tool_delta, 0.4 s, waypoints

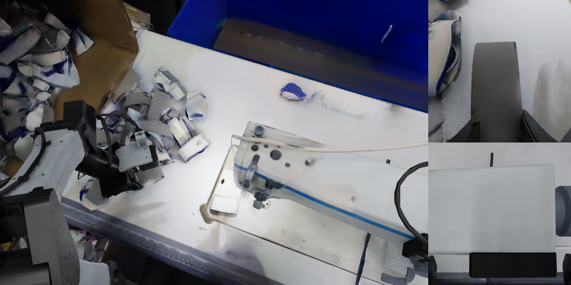R 362 503 104, 16 89 44, 94 0 -35, 98. L -174 757 269, 43 90 4, 33 -11 -94, 28. Camera 812, 0 90 43, 100 0 0

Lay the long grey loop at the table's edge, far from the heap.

R500500500500500500501 L563593521522524459496
